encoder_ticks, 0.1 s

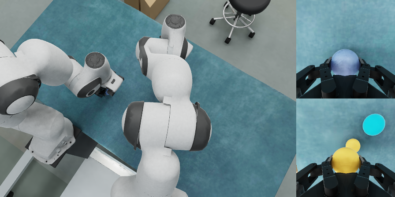R joints 19 22 5 -117 -3 139 71, 543 -8 112, 0 0 -100, -100 0 0, 52. L joints 14 -3 -33 -173 -7 170 33, 290 169 45, -1 0 -100, -100 -1 1, 53. Camera 60 -202 1264, 23 14 -96, 54 -84 0
2264,2301,2109,712,2016,3633,2854,52,2210,2016,1677,84,1966,3980,2424,53

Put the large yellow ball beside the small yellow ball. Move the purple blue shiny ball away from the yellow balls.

2280,2361,2108,767,2007,3635,2875,32,2235,2047,1677,92,2031,3995,2387,85
